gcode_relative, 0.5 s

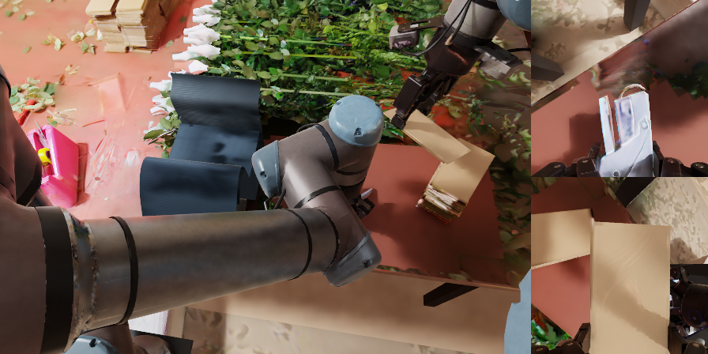R 497 -149 235, -25 24 -94, -67 65 35, 77. L 383 -40 59, 0 0 -100, 54 84 0, 51. Camera 71 2 757, 46 16 -87, 16 -98 -9

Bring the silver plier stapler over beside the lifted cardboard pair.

T1 G91 G1 X0.0 Y0.0 Z0.0 A0.0 B0.0 C0.0 S60.4
T2 G91 G1 X1.1 Y-1.5 Z-9.2 A0.2 B0.0 C-1.3 S41.7
